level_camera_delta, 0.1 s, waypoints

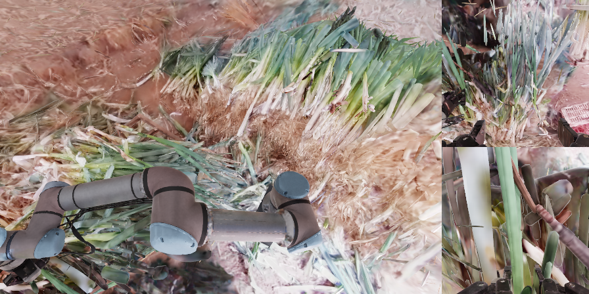R -649 921 143, -16 98 -7, -56 -15 -82, 29. L -553 507 -253, -44 85 27, -52 0 -85, 88. Camera 1361, 0 80 60, 100 0 0

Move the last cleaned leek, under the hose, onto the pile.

R498513502500500500499 L500500500500500500501
